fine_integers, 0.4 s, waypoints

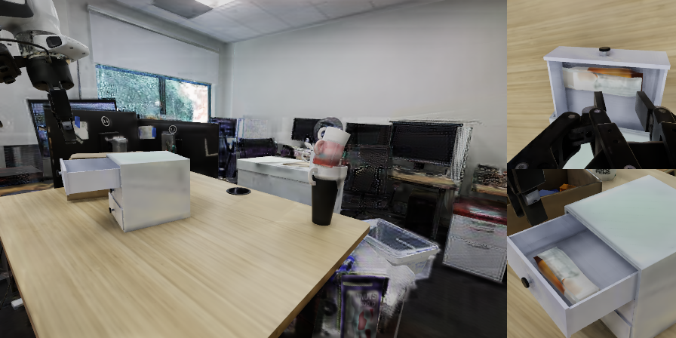R 355 74 212, 6 -30 -95, 28 92 -27, 35. Camera 145 -593 277, 80 57 -21, 59 -81 5
35457,7412,21244,4064,29794,-4388,3510

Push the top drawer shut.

29188,6363,19019,3795,29523,-681,3474
